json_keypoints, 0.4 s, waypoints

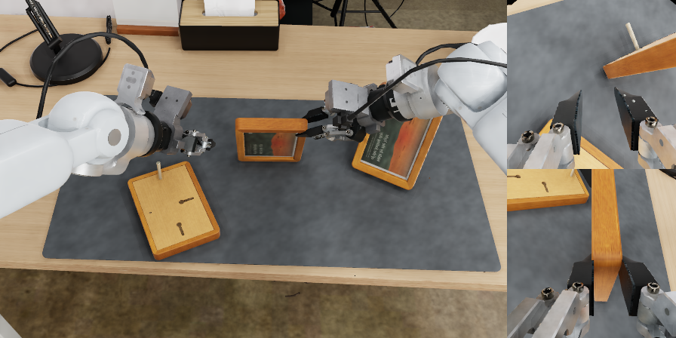R 698 -48 147, 22 75 -63, 94 0 33, 21. L 706 119 97, 54 -41 -73, -44 -88 18, 30. Camera 78 17 841, 61 2 -79, 3 -100 0
{"right": {"points": [671.9, -137.9, 221.8, 679.0, -48.1, 139.8, 718.0, -48.1, 153.6]}, "left": {"points": [640.8, 169.0, 185.3, 694.7, 97.1, 102.0, 716.6, 141.5, 93.0]}}

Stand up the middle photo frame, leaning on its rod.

{"right": {"points": [692.0, -139.9, 223.9, 696.4, -50.6, 142.0, 729.5, -50.9, 150.7]}, "left": {"points": [640.9, 170.1, 185.1, 694.8, 98.0, 101.8, 716.8, 142.6, 92.9]}}
